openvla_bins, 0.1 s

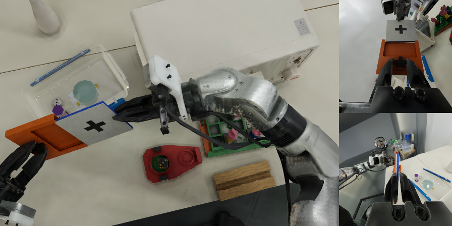R -77 4 596, -97 21 11, -12 -82 56, 4. L -218 63 625, 65 -75 16, 37 49 79, 24. Camera 819, 0 -26 -97

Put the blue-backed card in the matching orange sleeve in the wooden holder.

132 127 127 128 128 128 0 128 128 128 128 128 128 0
